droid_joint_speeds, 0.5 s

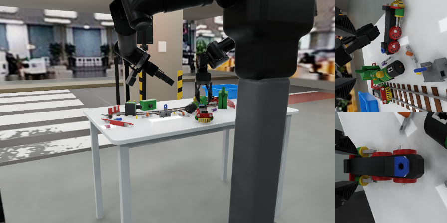R joints 99 -165 -64 -84 157 3 -56, 303 62 94, -43 24 -87, -50 -87 0, 45. L joints -45 73 -71 -92 -143 19 57, 393 218 195, 1 -83 -56, 98 -9 15, 67. Camera -729 828 344, 86 -46 -23, -47 -88 0

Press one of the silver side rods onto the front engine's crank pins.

[-0.01, 0.01, 0.00, -0.01, -0.01, -0.01, 0.00, 0.52, 0.00, 0.00, 0.00, 0.00, 0.00, 0.00, 0.00, 0.32]
